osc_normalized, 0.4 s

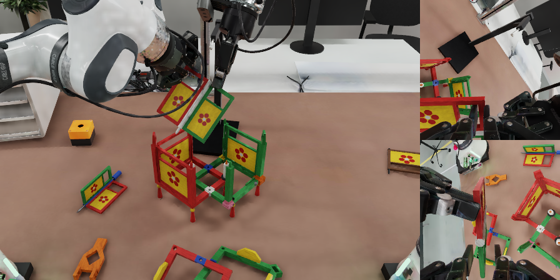R 251 -27 430, -47 31 -83, 85 -11 -52, 28. L 255 34 459, 67 -38 -64, 39 -56 73, 8. Camera -502 0 817, 81 -1 -59, 0 -100 1

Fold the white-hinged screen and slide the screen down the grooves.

[0.000, 0.001, -0.003, 0.001, -0.003, -0.001, 0.35, 0.000, 0.002, -0.002, 0.000, 0.000, 0.000, 0.99]
